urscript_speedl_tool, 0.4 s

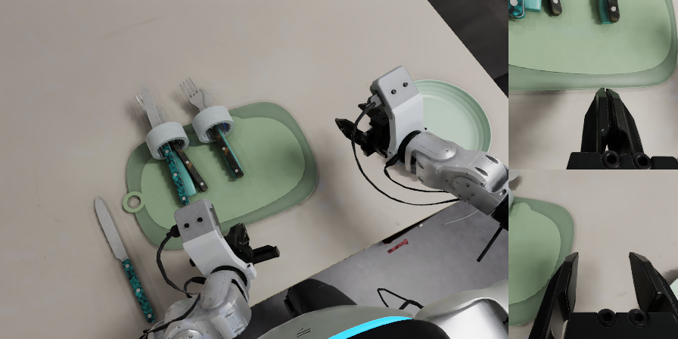R 158 577 321, -49 51 71, 83 2 56, 44. L -22 621 146, 10 68 73, 90 -37 22, 0. Camera 675, 0 93 37, 100 0 0

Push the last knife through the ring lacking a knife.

speedl(in_tool([-0.001, 0.021, -0.008, 0.01, 0.01, 0.00]), a=5) # right
rq_move(120) # right
speedl(in_tool([0.000, -0.001, 0.000, 0.00, 0.00, 0.00]), a=5) # left
rq_move(255) # left
